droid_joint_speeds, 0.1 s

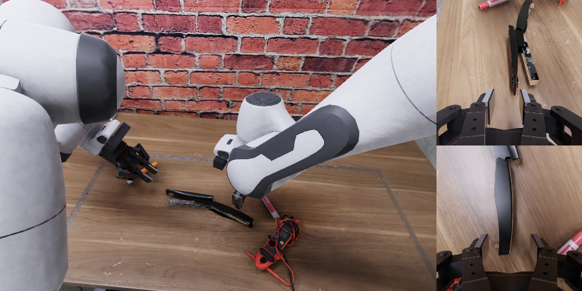R joints -30 9 57 -143 -13 149 -74, 419 -25 106, 1 3 -100, 91 -41 0, 45. L joints -3 32 24 -114 -55 100 111, 510 263 84, -13 -76 -63, -98 19 -3, 28. Camera -19 49 701, 74 0 -67, 3 -100 3

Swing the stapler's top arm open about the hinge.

[0.02, -0.01, 0.00, -0.02, -0.04, 0.05, 0.05, 0.47, 0.02, 0.01, -0.01, 0.00, -0.03, -0.02, 0.04, 0.67]
